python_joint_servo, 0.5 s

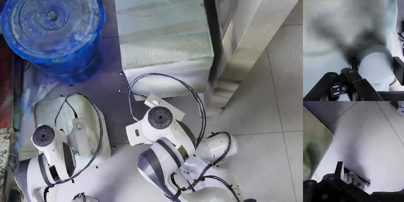R joints -7 -69 22 -126 28 64 -112, 117 -100 523, 4 7 -100, -82 -57 -8, 88. L joints 3 -61 -16 -145 -14 88 -88, 233 199 415, 3 0 -100, -99 17 -3, 51. Camera -108 -2 1813, 26 -12 -96, -42 -91 0
right.servo_j([-0.126, -1.209, 0.378, -2.206, 0.485, 1.123, -1.958])
right.gripper.move(0.088)
left.servo_j([0.051, -1.060, -0.282, -2.535, -0.243, 1.530, -1.545])
left.gripper.move(0.051)

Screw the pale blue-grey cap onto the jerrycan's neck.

right.gripper.move(0.087)
left.servo_j([-0.113, -1.032, -0.192, -2.564, -0.164, 1.576, -1.111])
left.gripper.move(0.011)
